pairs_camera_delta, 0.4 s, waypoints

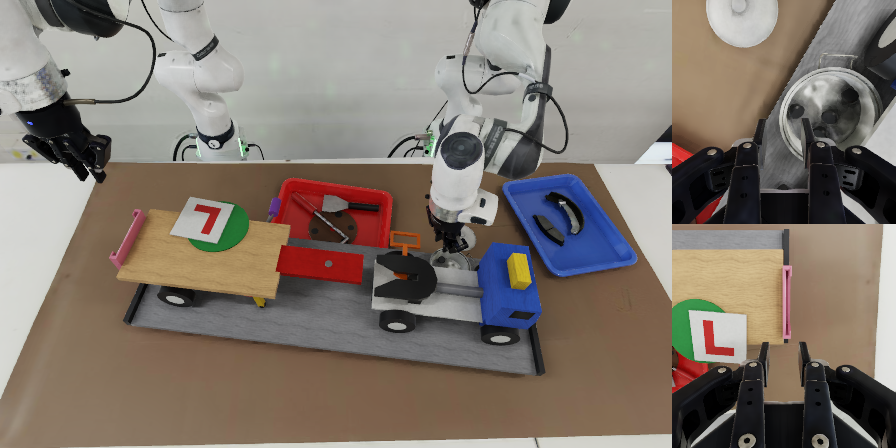R -435 -89 687, -4 58 81, -99 -11 3, 28. L 260 46 941, 14 51 85, 40 76 -52, 30. Camera 907, 3 -58 -81

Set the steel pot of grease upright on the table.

R: position x=+0 y=+0 z=+0 grip=-1 | L: position x=+3 y=+18 z=+27 rotation rx=-0.9 ry=-0.2 rz=+0.3 grip=+1
